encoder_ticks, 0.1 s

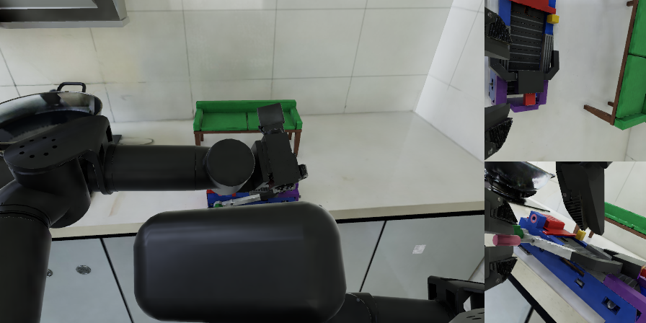R joints -42 -46 78 -136 -95 -43 -49, 471 -7 40, 88 41 -24, -2 -48 -88, 14. L joints -104 14 -96 -103 144 -9 75, 528 -121 105, 69 -17 -70, -4 -98 20, 55. Camera -67 20 562, 83 -7 -55, -8 -100 0
1573,1521,2935,499,970,1560,1495,14,863,2209,960,871,3691,1944,2902,55

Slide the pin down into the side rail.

1570,1520,2930,506,959,1563,1505,0,863,2209,960,871,3691,1944,2902,56
